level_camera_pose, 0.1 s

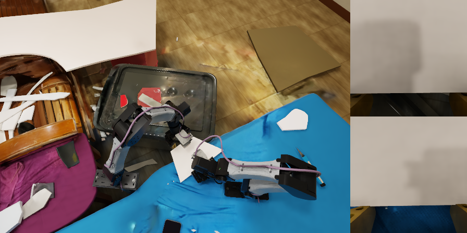R 143 975 215, -20 94 27, 81 0 59, 74. L 37 982 362, 27 90 -34, -78 0 -62, 75. Camera 1029, 1 89 46, 100 -1 0
R536744304480594527581500559074 L509746340527590466422500438075

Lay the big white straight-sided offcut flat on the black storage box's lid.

R534743305479594528580500559075 L510746339527590465422500438074
